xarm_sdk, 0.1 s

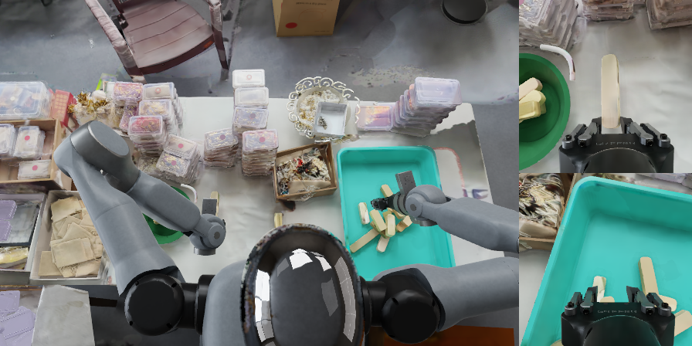R 342 -368 112, 30 8 -95, 25 -97 -1, 45. L 277 194 71, 32 6 -95, -4 -100 -7, 29. Camera -19 49 1329, 35 -1 -94, 0 -100 1
right.set_servo_cartesian([341.8, -368.2, 112.2, -179.6, -18.1, 14.4])
right.set_gripper_position(373)
left.set_servo_cartesian([276.5, 193.6, 71.2, -175.5, -18.5, -3.8])
left.set_gripper_position(243)

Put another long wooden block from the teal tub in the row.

right.set_servo_cartesian([350.2, -401.6, 104.1, -179.6, -18.6, 14.8])
right.set_gripper_position(378)
left.set_servo_cartesian([276.5, 193.6, 71.1, -175.4, -18.5, -3.8])
left.set_gripper_position(0)
